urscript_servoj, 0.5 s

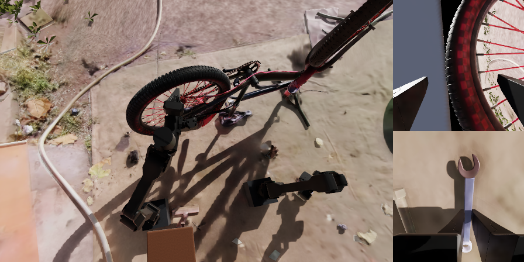R joints -94 119 53 -24 0 -127, -21 -613 15, -1 0 -100, 55 -84 0, 7. L joints -42 87 108 -17 -23 98, 375 67 648, 95 -32 6, 9 8 -99, 86. Camera 20 64 1237, 34 -6 -94, -19 -98 0
servoj([-1.6361, 2.0829, 0.9302, -0.4197, 0.0072, -2.2144]) # right
rq_move(235) # right
servoj([-0.7306, 1.5223, 1.8838, -0.2928, -0.4083, 1.7079]) # left
rq_move(0) # left

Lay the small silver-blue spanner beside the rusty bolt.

servoj([-1.6361, 2.0835, 0.9265, -0.4129, 0.0072, -2.2154]) # right
rq_move(152) # right
rq_move(1) # left
